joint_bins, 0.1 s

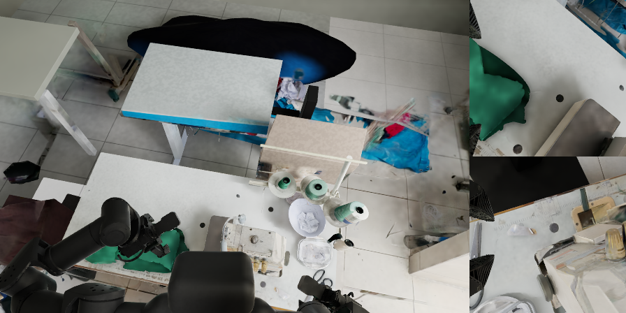R joints 62 -21 -18 -139 33 24 62, 112 -300 166, 16 29 -94, 88 -48 0, 44. L joints -21 62 -32 -139 95 89 48, 295 233 260, 34 -4 -94, -79 -56 -26, 95. Camera 31 -49 1401, 46 2 -89, 4 -100 0

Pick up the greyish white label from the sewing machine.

128 129 132 126 131 130 127 116 114 129 116 131 135 128 131 255
